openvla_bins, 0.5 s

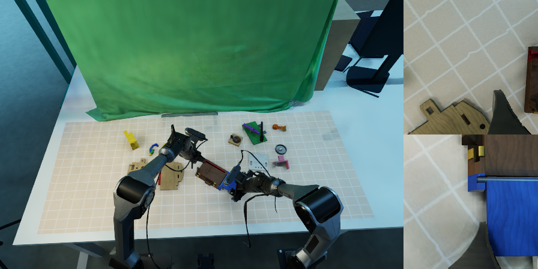R 139 222 1067, -36 23 90, 55 -73 40, 59. L -40 98 1080, 16 34 93, 85 42 -30, 33. Camera 1027, -2 -56 -83

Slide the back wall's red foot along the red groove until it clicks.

128 128 129 128 128 128 196 128 128 128 128 128 128 85
